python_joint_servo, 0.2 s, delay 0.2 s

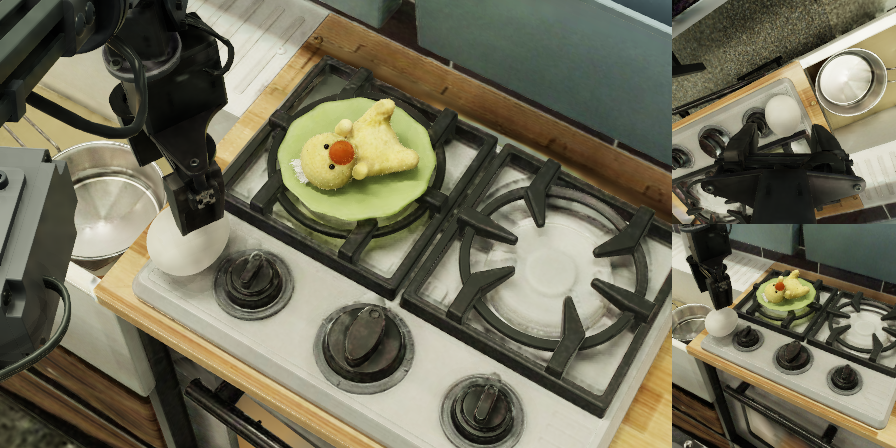R joints 27 4 24 -4 65 56, 252 114 76, -5 -11 -99, 47 87 -12, 55. Camera -3 -145 590, 45 27 -85, 51 -86 0
arm.servo_j([0.468, 0.073, 0.414, -0.066, 1.136, 0.972])
arm.gripper.move(0.055)

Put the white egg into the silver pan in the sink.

arm.servo_j([0.481, 0.097, 0.446, -0.068, 1.089, 0.980])
arm.gripper.move(0.056)
